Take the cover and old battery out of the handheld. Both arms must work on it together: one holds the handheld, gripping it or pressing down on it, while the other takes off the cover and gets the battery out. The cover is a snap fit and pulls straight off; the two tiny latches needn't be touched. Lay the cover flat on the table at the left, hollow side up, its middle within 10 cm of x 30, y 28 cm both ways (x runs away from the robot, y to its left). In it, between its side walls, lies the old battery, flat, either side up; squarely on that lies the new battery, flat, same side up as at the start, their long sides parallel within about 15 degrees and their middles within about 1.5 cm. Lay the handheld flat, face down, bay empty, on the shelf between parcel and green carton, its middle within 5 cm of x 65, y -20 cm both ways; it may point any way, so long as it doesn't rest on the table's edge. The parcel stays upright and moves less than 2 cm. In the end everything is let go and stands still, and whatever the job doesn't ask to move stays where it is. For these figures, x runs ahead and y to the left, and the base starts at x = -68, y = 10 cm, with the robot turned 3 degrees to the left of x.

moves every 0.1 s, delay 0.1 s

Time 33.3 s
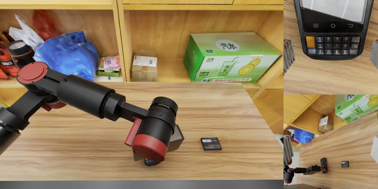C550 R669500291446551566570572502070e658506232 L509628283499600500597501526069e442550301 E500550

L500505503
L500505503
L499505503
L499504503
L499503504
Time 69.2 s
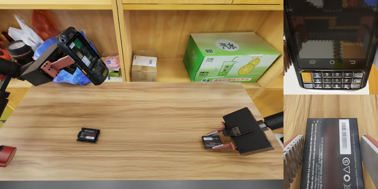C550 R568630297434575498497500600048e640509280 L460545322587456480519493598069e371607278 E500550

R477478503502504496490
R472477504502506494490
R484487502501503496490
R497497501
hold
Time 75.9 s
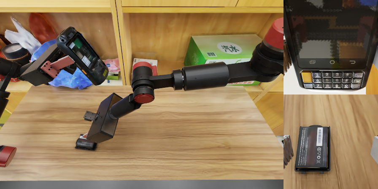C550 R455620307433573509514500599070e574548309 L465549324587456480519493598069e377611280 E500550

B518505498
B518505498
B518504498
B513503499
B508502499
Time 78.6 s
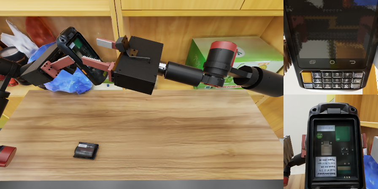C550 R466541324404478518520493598070e611569312 L461546326587456480519493598069e373609281 E500550

R483479502502498509500
R496496499
hold
hold
hold
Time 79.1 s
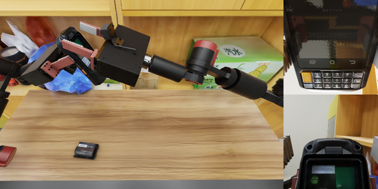C550 R461535324406470516519494598070e602574312 L461546326587456480519493598069e373609281 E500550

R497499501
R495499502
R495498502
R496499501
R496500500
R496501501
R497502501
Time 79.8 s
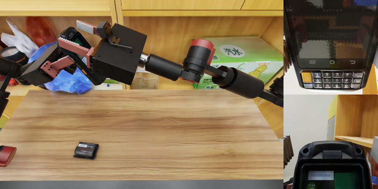C550 R459535326406470517519494598070e600573313 L461546326587456480519493598069e373609281 E500550

R497502500
R497501500
R498501500
R498502500
R498502501
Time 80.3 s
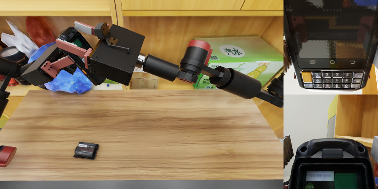C550 R458536326406470516519493598070e599574313 L461546326587456480519493598069e373609281 E500550

R498501501
R499501500
R499502500
R499502500
R499502500
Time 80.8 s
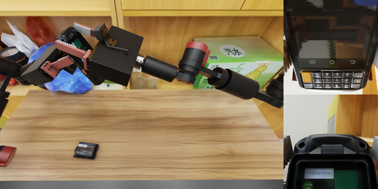C550 R457537326406470516519493598070e598574313 L461546326587456480519493598069e373609281 E500550

R499502500
R499502500
R498502501
R498502501
R500501500500500501484
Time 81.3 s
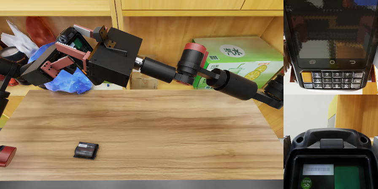C550 R456538326406470516519493598070e597575312 L461546326587456480519493598069e373609281 E500550

R500500500500500501484
R500500500500500500487
R500499499500500500487
R500499499500500500487
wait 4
L500500501500500500514
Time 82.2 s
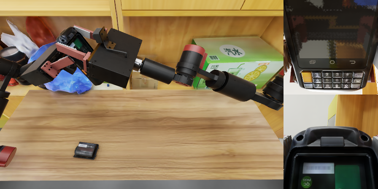C550 R456538326406470516519493598068e597576312 L461546326587456480519493598069e373609281 E500550

hold
hold
hold
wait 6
R505498499
R510495498
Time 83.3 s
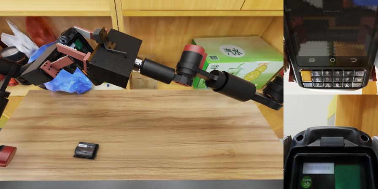C550 R457539326406470517520493598068e598576312 L461546326587455480519493598070e373609282 E500550

R511494499
R514492499500501497490
R518490499500503495490
R521487501500505493490
R522486503499506492490
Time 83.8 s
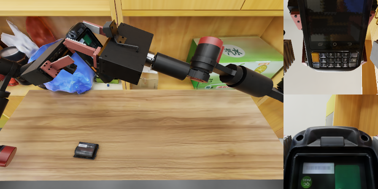C550 R464535326405476520522493597068e605568313 L461546326587455480519493598070e373609282 E500550

R523483504500507489490
R524482505500508487490
R526480505500509487490
R526481506500510486490
R525480506500510486490
